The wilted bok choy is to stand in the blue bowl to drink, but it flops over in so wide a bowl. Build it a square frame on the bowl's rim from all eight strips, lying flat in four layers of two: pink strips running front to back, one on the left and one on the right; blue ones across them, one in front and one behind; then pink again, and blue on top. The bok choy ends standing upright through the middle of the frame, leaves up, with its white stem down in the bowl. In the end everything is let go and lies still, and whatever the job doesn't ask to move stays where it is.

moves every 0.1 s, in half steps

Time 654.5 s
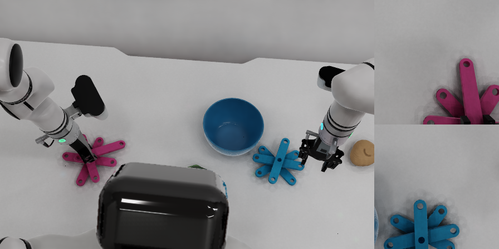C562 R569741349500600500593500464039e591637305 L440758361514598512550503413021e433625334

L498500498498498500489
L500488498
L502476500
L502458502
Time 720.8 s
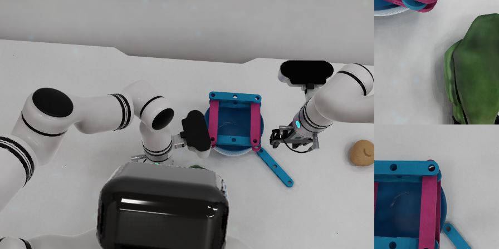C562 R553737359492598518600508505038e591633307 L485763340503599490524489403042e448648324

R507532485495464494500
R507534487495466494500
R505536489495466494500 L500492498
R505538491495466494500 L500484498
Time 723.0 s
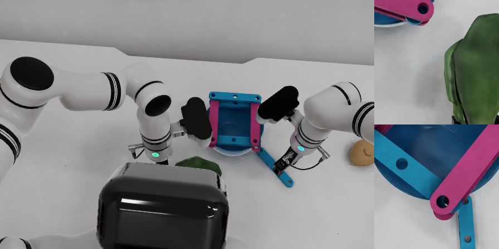C562 R556756354495600507580500561038e583644309 L485751340503599490524489403042e443637330

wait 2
R487516509 L495484509505498493490
R474532521 L492466517509496485490
R468536519 L481460532514492477490
R467536515 L478460538517488470490
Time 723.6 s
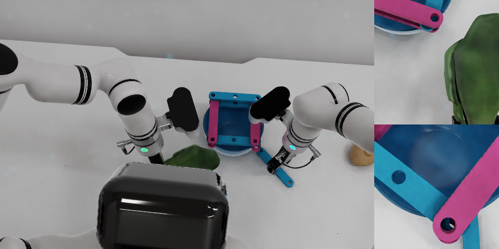C562 R553762357496600507579499561038e575649311 L485744344516599497527493404042e429631332

R481530508 L475464535517488468490
R486524501 L475468533517488468490
R492512501502500502472 L477470530519488468490
R494504503502500502472 L479472528519488468490
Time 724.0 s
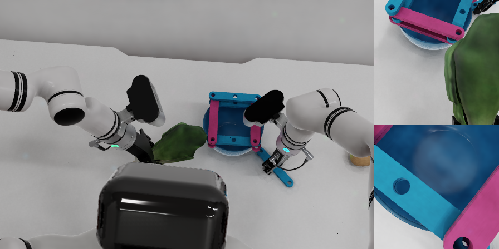C562 R551766358495600507579500561024e571652311 L481737351538591513534499406042e408628328

R500500500500500502482 L480472524517490468490
R502500502500502500489 L480472524517488468490
R502500502500502500489 L480472526517486468490
R500500500500500500489 L480474522515486468490
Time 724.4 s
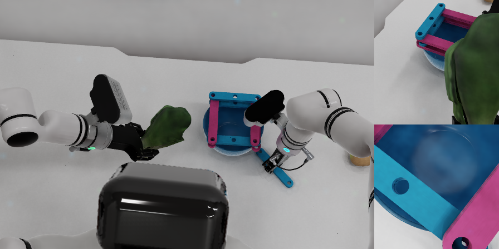C562 R551766358495600507579500561021e571652311 L478731356557578528542502409042e393632317

L480474524517488468490
L479474528517488468490
R502492500 L477474528517486468490
R502482498 L479470530517486468490
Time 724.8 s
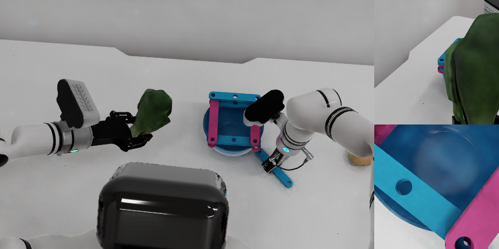C562 R550765358494600507580500561021e573651311 L474725363570558542550503414041e387636309

R511472491 L481470528517488466490
R521466484 L483468530517490466490
R532456475 L483466530515490470490
R535448470 L483466528516490474490
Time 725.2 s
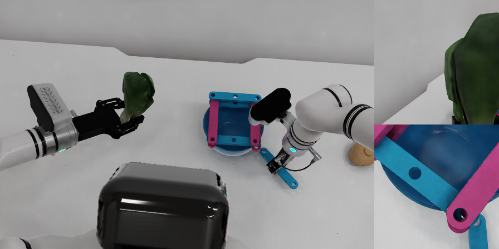C562 R553757353494600507580501561021e581646310 L470717370576536554557501418041e387642305

R528468481 L491482515509494485490
R518490496
R506500499 L504498498
hold
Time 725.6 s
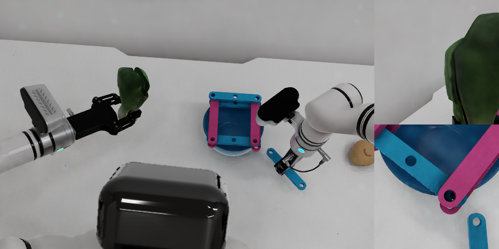C562 R555754352495600507579500561021e585642308 L470716371577531556559501419041e387645304

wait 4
R500480500
R500458500500498500490
R500428504500488500490
R501408506502480502490
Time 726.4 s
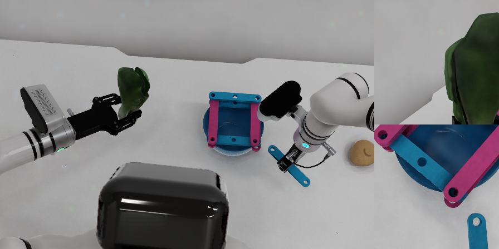C562 R555747351494600506577501564021e588637308 L470716371577531556559500419041e387645304

R503396508502476502490
R507396505502472500490
R499394508502470500490
R495396509502468500490
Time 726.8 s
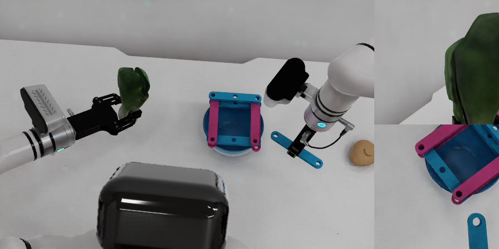C562 R555724351492600505559501581021e592623308 L470716371577531556559500419041e387645304

R470408519502466500490
R448424527502466502490
R433466531502470502490
R430504529500474502490
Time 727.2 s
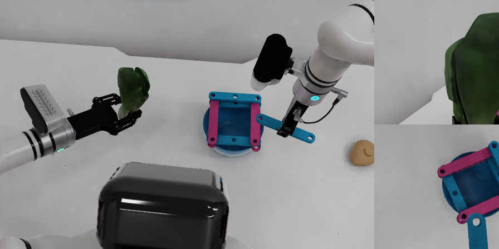C562 R545712357490599504539500592021e587619312 L470716371577531556559500419041e387645304

R436518520500476500490
R441530518500478500490
R444542520500476500490e446544525
R447546517500478502490e448546521
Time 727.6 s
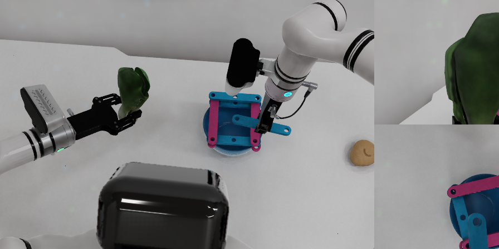C562 R535719361490599503523500597021e576625318 L470716371577531556559500419041e387645304

R449548511498480502490
R457546512500486502490
R463540510500488500490
R473532507500488500490
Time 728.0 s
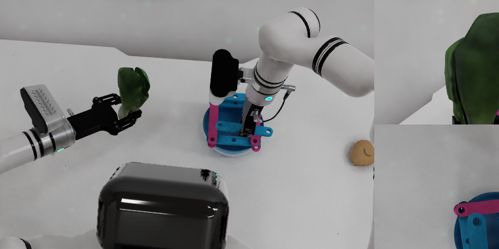C562 R528728363489599501512500599021e567631321 L470716371577531556559500419041e387645304

R478528506500492500490
R486524503
R488520501500498500490
R490516503
